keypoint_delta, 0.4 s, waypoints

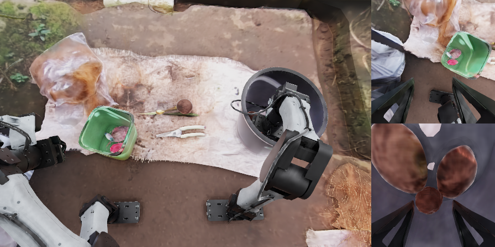R 303 788 246, -4 99 -12, 92 -1 -39, 72. L -362 584 142, -10 89 44, 97 -1 24, 73. Camera 850, 2 94 35, 100 -2 0

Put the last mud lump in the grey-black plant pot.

R496363492512502542520502538 L500500500496500499504500501
